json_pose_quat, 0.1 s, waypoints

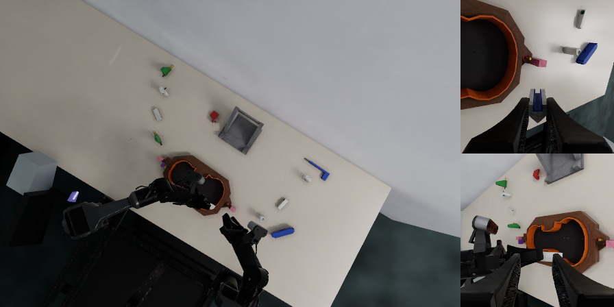R 271 -149 278, 40 66 -63, -4 -68 -74, 34. L 268 -41 181, 8 -60 -80, 9 -79 60, 20. Camera 399 -84 1314, 7 5 -100, 50 -86 -1
{"right": {"position": [0.271, -0.149, 0.278], "rotation": [0.390, -0.897, 0.102, -0.181], "gripper": 0.034}, "left": {"position": [0.268, -0.041, 0.181], "rotation": [0.317, 0.946, 0.056, 0.023], "gripper": 0.020}}

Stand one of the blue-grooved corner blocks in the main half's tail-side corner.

{"right": {"position": [0.253, -0.160, 0.269], "rotation": [0.331, -0.916, 0.014, -0.228]}, "left": {"position": [0.255, -0.033, 0.161], "rotation": [0.252, 0.966, -0.041, 0.036], "gripper": 0.000}}
